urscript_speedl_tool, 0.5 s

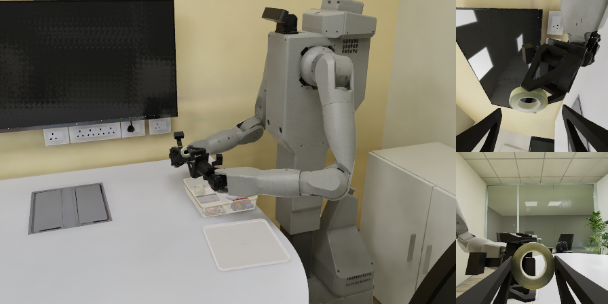R -178 666 1830, 30 -49 -82, -94 1 -34, 51. L -160 674 1800, -61 -21 77, -7 97 22, 76. Camera 888, 0 34 94, 100 0 0

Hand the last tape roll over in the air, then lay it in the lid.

speedl(in_tool([0.000, 0.000, 0.000, 0.00, 0.00, 0.00]), a=5) # right
rq_move(149) # right
speedl(in_tool([0.013, 0.004, 0.026, 0.00, 0.01, 0.00]), a=5) # left
rq_move(42) # left
